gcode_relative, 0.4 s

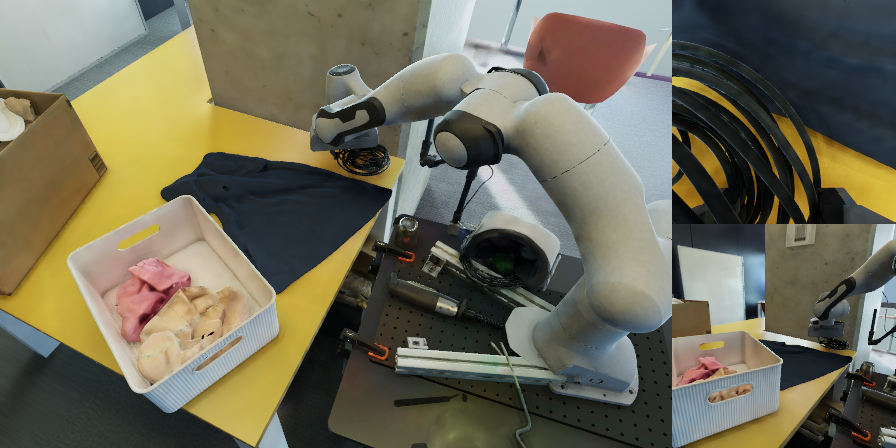R 639 -393 45, -2 -5 -100, 90 43 -4, 38. Camera 312 503 841, 24 -60 -76, -93 -37 0

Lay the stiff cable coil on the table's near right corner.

G91 G1 X0.0 Y-0.2 Z0.0 A0.0 B0.0 C0.0 S28.7
